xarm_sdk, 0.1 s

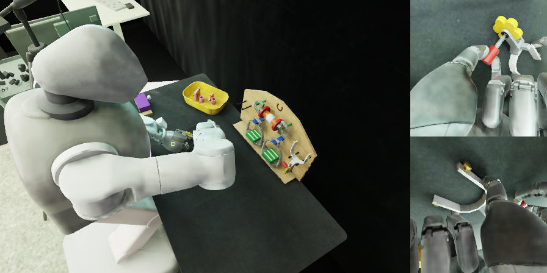R 445 43 17, -1 -1 -100, -84 -55 1, 70, tips -59 -57 202, -58 -142 201, -27 -79 96, -7 -82 91, 12 -87 82. L 348 101 23, 62 45 -65, 59 -81 0, 12, tips -46 84 191, -48 107 192, -26 79 97, -7 82 92, 11 86 82. Camera 86 -554 926, 32 54 -78, 86 -51 0
right.set_servo_cartesian([444.8, 43.2, 17.2, 179.4, 0.0, -56.7])
right.set_gripper_position(628)
right.move_thumb(-58.7, -57.0, 201.7)
right.move_index(-58.0, -142.5, 200.8)
right.move_middle(-27.1, -78.7, 95.9)
right.move_ring(-6.7, -81.8, 91.4)
right.move_little(12.4, -87.0, 82.2)
left.set_servo_cartesian([348.4, 101.3, 23.1, 180.0, -49.5, 35.9])
left.set_gripper_position(108)
left.move_thumb(-46.5, 84.0, 191.4)
left.move_index(-47.6, 106.8, 192.3)
left.move_middle(-26.5, 78.7, 96.5)
left.move_ring(-7.0, 81.6, 91.8)
left.move_little(11.4, 86.0, 82.2)

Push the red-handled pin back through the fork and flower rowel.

right.set_servo_cartesian([444.8, 43.2, 17.3, 179.3, 0.0, -56.7])
right.set_gripper_position(241)
right.move_thumb(-58.8, -56.7, 201.7)
right.move_index(-57.9, -142.2, 200.8)
left.set_servo_cartesian([351.6, 103.1, 23.1, 180.0, -49.6, 35.9])
left.set_gripper_position(0)
left.move_thumb(-46.5, 83.9, 191.4)
left.move_middle(-26.4, 78.6, 96.7)
left.move_little(11.3, 86.1, 82.1)
